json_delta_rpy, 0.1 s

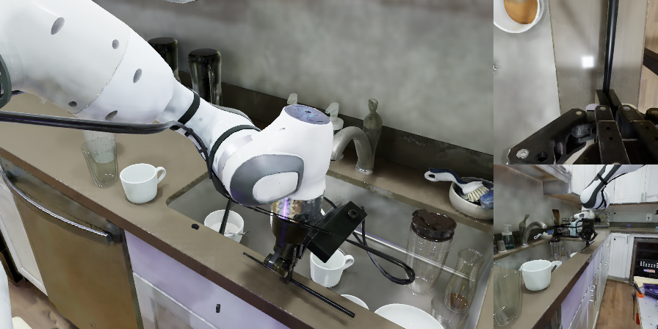R 436 -210 34, -2 4 -100, -100 4 2, 6. Camera -41 -471 623, 68 50 -53, 60 -80 0

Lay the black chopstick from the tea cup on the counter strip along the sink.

{"arm": {"position": {"x": -0.8, "y": 0.2, "z": -1.4}, "grip": 0.00}}
